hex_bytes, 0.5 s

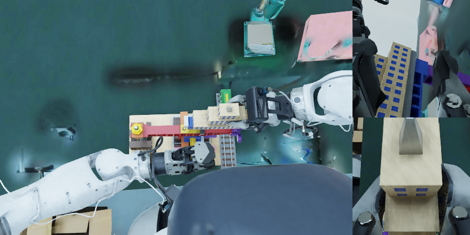R 133 723 201, -87 49 -1, -2 -2 100, 39. L 86 764 99, 99 -9 9, 12 93 -36, 43. Camera 1050, 0 97 26, 100 0 0

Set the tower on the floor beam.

82D7FC859800800800FFF800800800800800800A48
